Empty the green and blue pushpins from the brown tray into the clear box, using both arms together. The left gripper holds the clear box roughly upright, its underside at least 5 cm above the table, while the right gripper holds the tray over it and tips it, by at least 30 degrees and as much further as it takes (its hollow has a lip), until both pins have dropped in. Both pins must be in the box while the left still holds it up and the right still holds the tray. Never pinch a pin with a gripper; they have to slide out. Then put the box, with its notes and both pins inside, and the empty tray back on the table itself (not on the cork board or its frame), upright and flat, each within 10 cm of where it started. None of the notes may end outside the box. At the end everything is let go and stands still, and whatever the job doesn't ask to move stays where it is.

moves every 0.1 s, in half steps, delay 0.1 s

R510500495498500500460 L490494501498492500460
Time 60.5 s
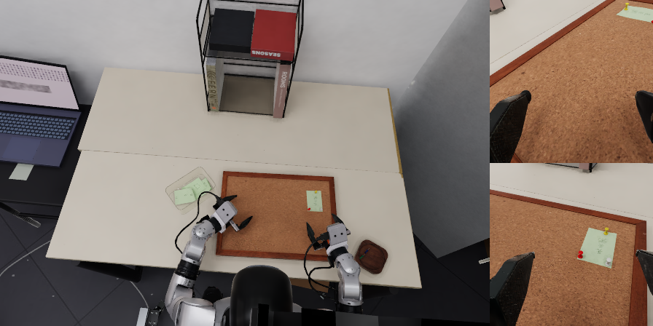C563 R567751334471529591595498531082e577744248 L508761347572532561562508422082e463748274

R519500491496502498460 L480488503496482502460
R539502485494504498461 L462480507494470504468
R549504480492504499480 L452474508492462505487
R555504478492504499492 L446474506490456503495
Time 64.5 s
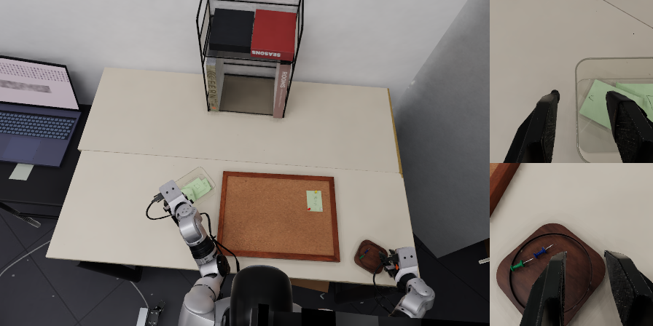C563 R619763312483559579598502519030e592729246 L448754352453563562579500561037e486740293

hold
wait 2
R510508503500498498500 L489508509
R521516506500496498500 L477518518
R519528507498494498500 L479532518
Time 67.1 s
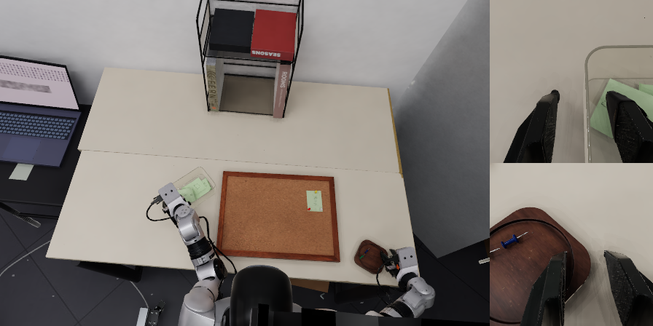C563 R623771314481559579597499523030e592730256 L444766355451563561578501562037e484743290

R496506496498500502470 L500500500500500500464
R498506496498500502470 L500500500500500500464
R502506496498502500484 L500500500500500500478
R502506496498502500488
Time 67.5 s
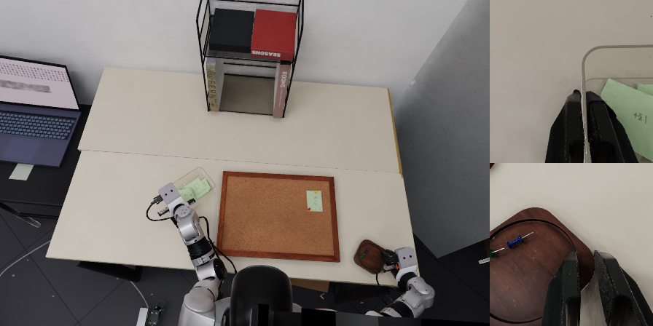C563 R622771314480558579597500525014e592730256 L444765355452563562579500562002e484743290

R502506496498502500488 L500502496
R502506496498502502488 L500502496
R502506496 L498502498
R502478496 L500474498
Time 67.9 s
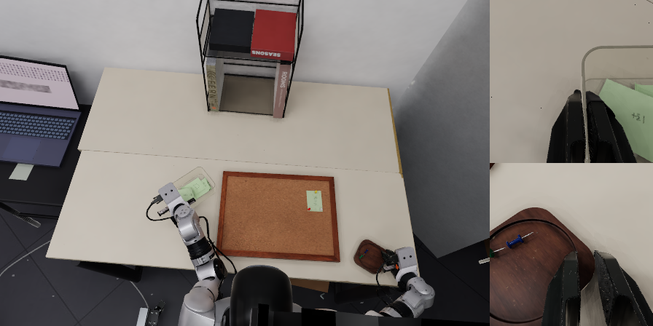C563 R622771314479558579597501525014e592730255 L444765355452563561579500562002e484742291

R502448496 L500444498
R478422506500484500490 L524422500500516500499
R458398527508468497490 L546412505504532502499
R466418531510472497490 L538440503504528502499
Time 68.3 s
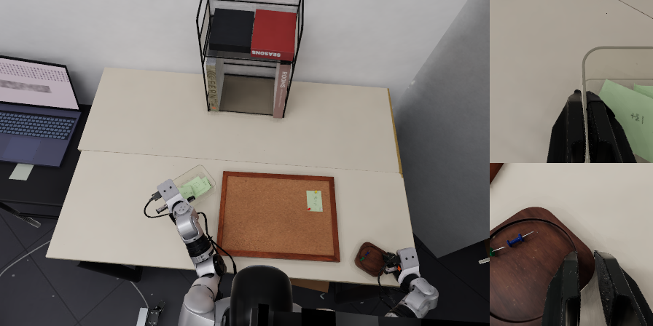C563 R619764313474562574595503531014e593728252 L447755354456564563583501556002e483740293

R483456517508486499490 L526470504502516500499
R499476510506496500490 L515488507504506498499
R505478510508498497490 L509490507504504498499
R505478510508498497490 L507488510506504498499
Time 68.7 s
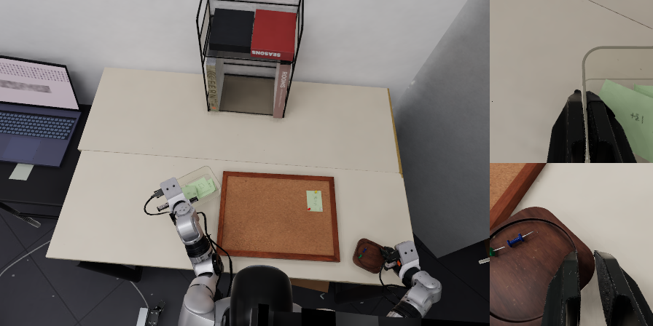C563 R617761314469561573593504536014e594726252 L449753354459564565585502552002e482740294

R505478510508498495490 L507490508
R503482508506500498490 L505490508
R502488506 L500494504
R502494502 L500496502
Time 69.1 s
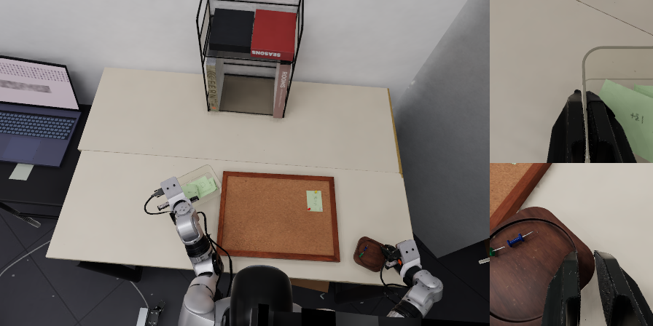C563 R617758315469559574593502537014e594725252 L450752355460563566586501551002e481740294

hold
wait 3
R481488511500496498490 L511498511500508500499
R462476523500492498490 L524498520500516500499
R442466534502488496490 L536498527498522500499
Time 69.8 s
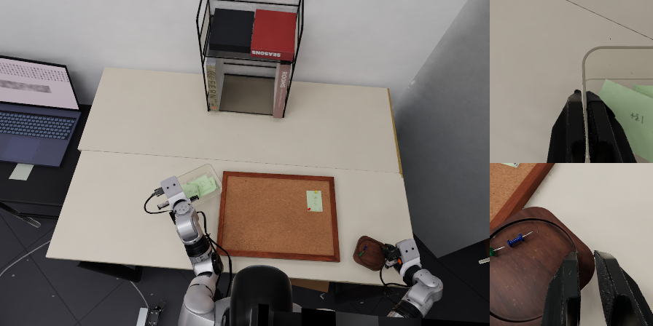C563 R614756316468560574592501539014e595725252 L451751356463563569588500547002e481739295

R437464539502486498490 L544498529498526500499
R435464539502486498490 L546498529498528500499
R435468539502488498490 L548498525498528500499
R431470539502486498490 L550498522500528500499
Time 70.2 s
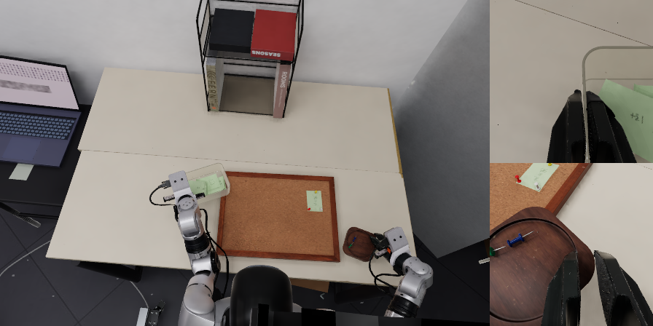C563 R605751322464559572589499545014e595724252 L457750360473563573594500535002e479738296

R429470541502486498490 L552498520500528500499
R452480528500490498490 L535500513500520500499
R452484526500490498490 L535500511498520498499
R446480532502490498490 L541498511500522498499
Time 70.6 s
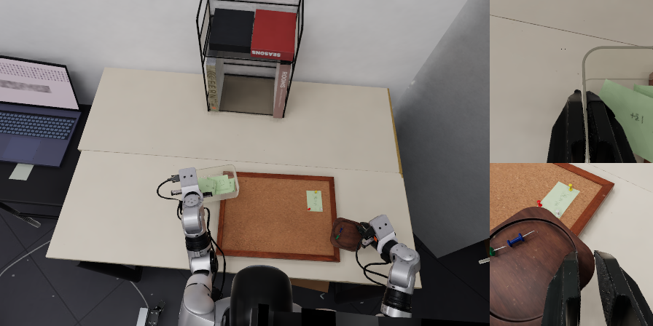C563 R595746328460559570586497552014e595723255 L465750364484563576598501520002e478737296

R431474541502488496490 L547496511500526500499
R452486526500492498490 L537498507500518500499
R452488526500492498490 L534500503498518500499
R446486532500490498490 L542498501498520498499
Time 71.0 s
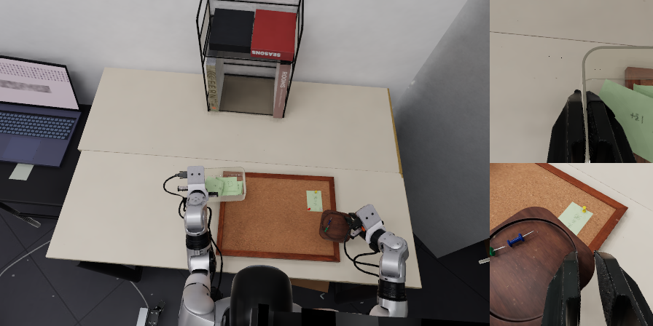C563 R585741334457559568582495557013e595722261 L472749365494563578600501507002e477737297

R431478541502486498490 L552498500500526498499
R454492525500490498490 L536500499498518498499
R452496526498492498490 L534498497500518498499
R442490532500490498490 L538498493500520498499
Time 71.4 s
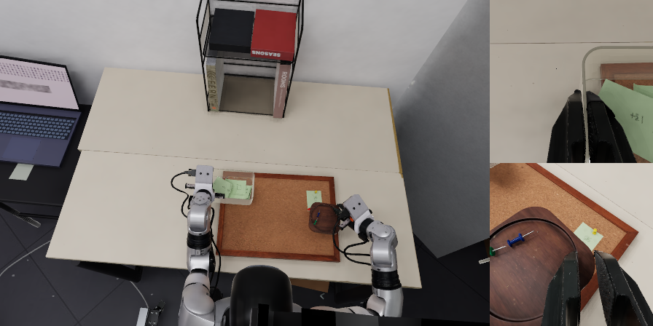C563 R576738340453559566578493562013e594721269 L480749366505563577600501493002e476736297

R427484542502486498490 L547496490500526498499
R452496528500492498490 L531500492498518498499
R452500530500492498490 L531502488498518498499
R447494536502492496490 L537502483498520498499
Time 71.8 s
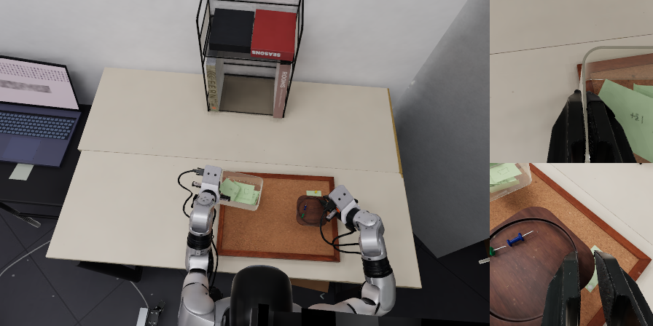C563 R565736345449559563573492567013e592720277 L487748364516563576598500479002e475736297

R431486545502488496490 L545500479498524498499
R454494531500492496490 L529502484498516498499
R454498533502492496490 L527502482498516498499
R445498536502490496490 L530502478498518498499
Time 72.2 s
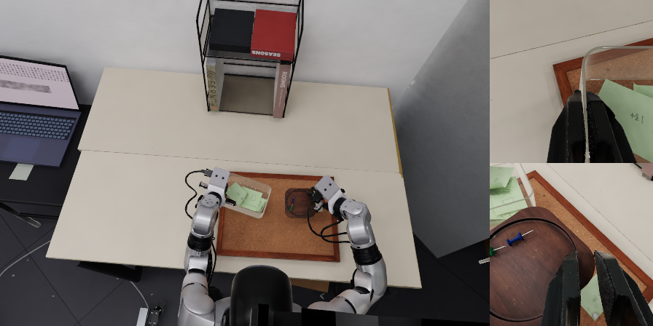C563 R556734351446560560569490572013e587719285 L494747361526563573594501466002e474736297

R433490543506488498490 L536502473498522498499
R451492536506492496490 L526502478498516498499
R458496529504492496490 L521502480498514498499
R462494527504494496490 L517502483498512496499
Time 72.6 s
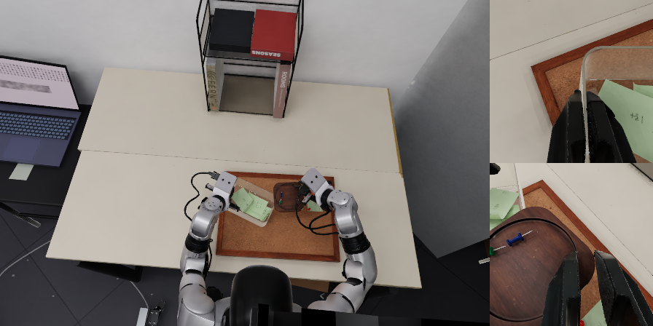C563 R547733357443559557565489575013e582718291 L500747357535563569589501454002e472736296

R462492525504492498490 L511502485500510496499
R467494520504494498490 L509500487500506496499
R473492518506494498490 L507498491500504496499
R473490516506494498490 L506498494500502496499
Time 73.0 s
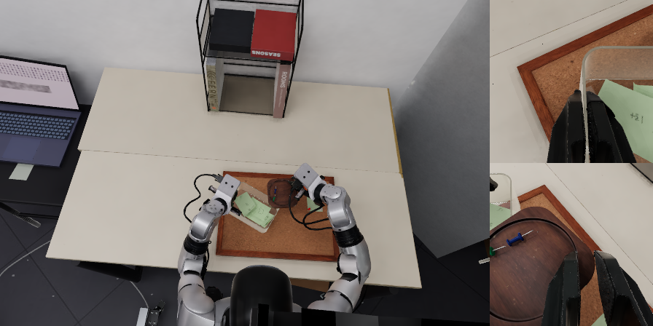C563 R542734359442560555563489577013e579717294 L502747355540563567586500449002e470736296

R475488516506494498490 L502500494498502498499
R473488514506494498490 L500500494498502498499
R473490514506494498490 L502500494498502498499
R475488512506494498490 L502498496
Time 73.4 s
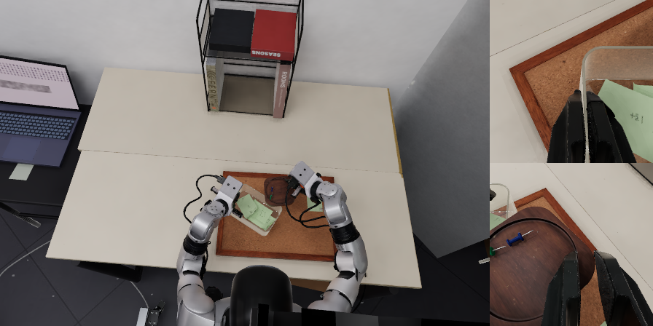C563 R540734361441560555561488578013e577717295 L504748353542564565584500445002e470736296

R483488509506496498490 L496498500
R484488507506496498490 L494498502
R484488505506496498490 L492498505
R486488505504496498490 L492498505
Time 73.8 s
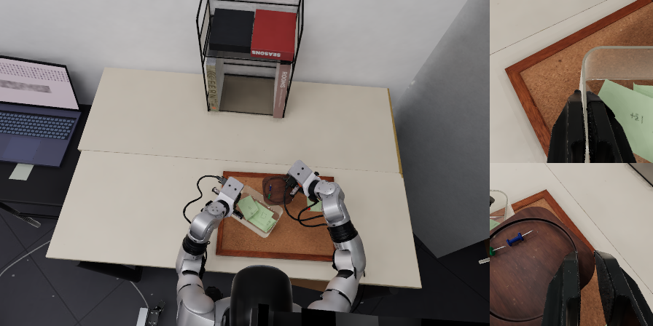C563 R539734362441560555561488578013e576717296 L504748353542564564583500445002e469736296

R486486505 L492498505
R486486505 L494498504
R490492503 L496500502
R494496502
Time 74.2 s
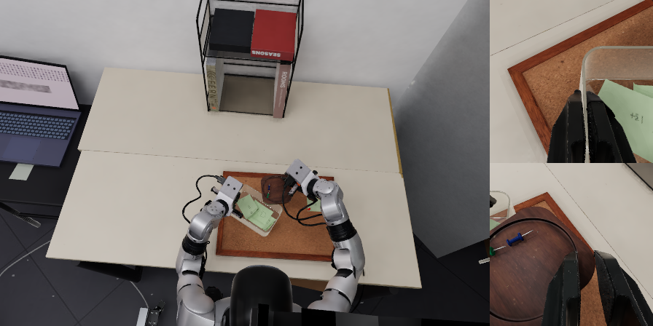C563 R538733362441559555560487579013e576716297 L504747353542563565584500446002e469736296

R496496502
R498498500
hold
hold
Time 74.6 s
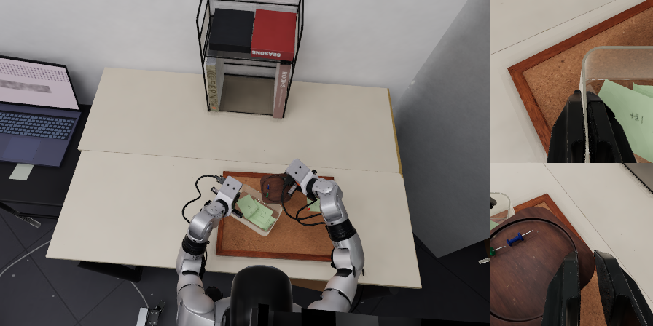C563 R537732362441559555559486579013e576716297 L504747353542563565584499446002e469736296

hold
R500492498508500495490
R498484498515500491490
R498476494525500482490
R502472494530502476490
R497468490534502471490
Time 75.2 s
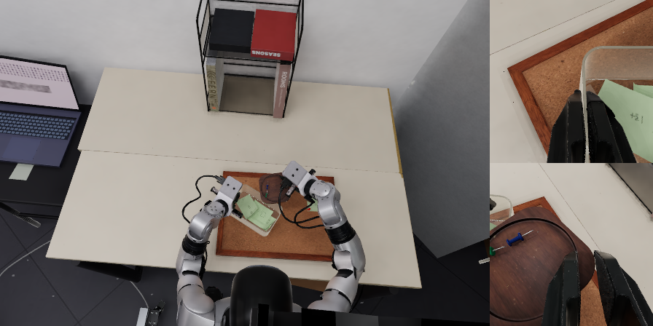C563 R536728362445556562557471577013e577717296 L504747353542563565584499446002e469736296

R495470488536504471490
R495474486536504471490
R495476484536502471490
R493476482536500471490
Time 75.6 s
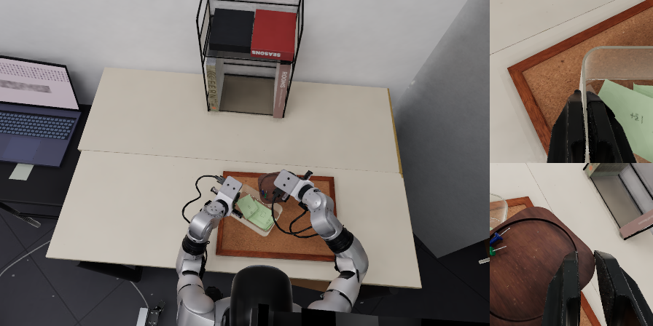C563 R534723359454550573549446568013e578717295 L504747353542563565584499446002e469736296

R491478483538500471490
R489480483538498471490
R487480483538494471490
R485482481538492473490
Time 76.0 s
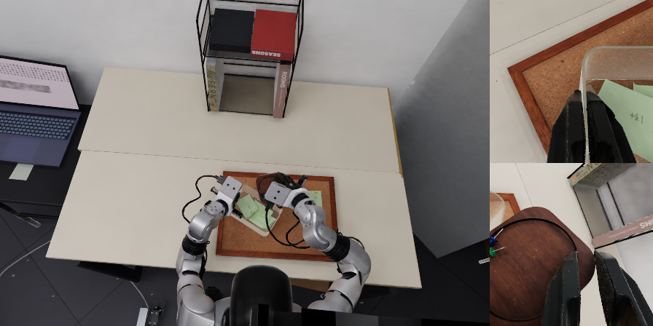C563 R531719356459540582536424555013e580717294 L504747353542563565584499446002e469736296

R485482481538490475490
R482484477538488477490
R482488477538486477490
R482490473541486479490
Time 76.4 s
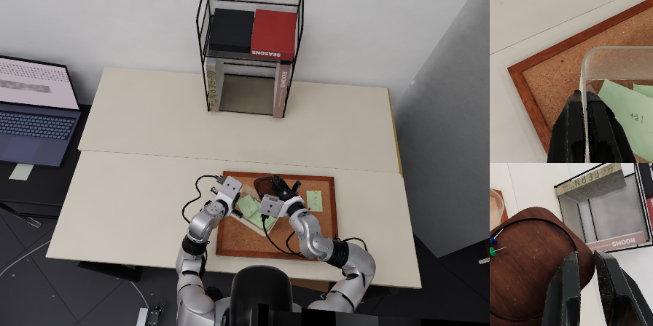C563 R527716351456527586520410538013e582716292 L504747353542563565584499446002e469736296

R482490473541486479490
R482492469541486479490
R484494469543488481490
R485500465543490481490
